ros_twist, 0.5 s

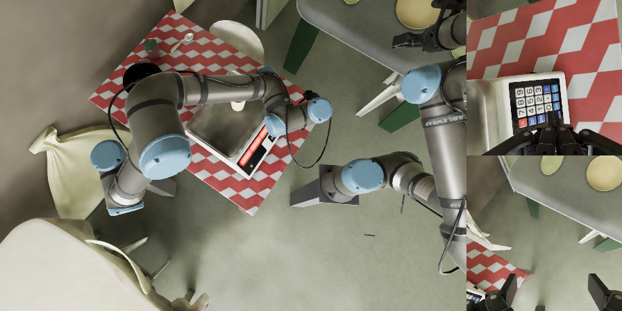R 369 -501 418, 46 -1 -89, -1 -100 0, 87. L 236 -198 97, 28 12 -95, -56 -79 -26, 0. Camera -200 -3 1112, 25 1 -97, 8 -100 1

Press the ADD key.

right_twist: {linear: {x: 0.000, y: 0.000, z: 0.000}, angular: {x: 0.00, y: 0.00, z: 0.00}}
right_gripper: {position: 0.087}
left_twist: {linear: {x: -0.004, y: -0.021, z: -0.027}, angular: {x: 0.00, y: -0.01, z: 0.00}}
left_gripper: {position: 0.000}
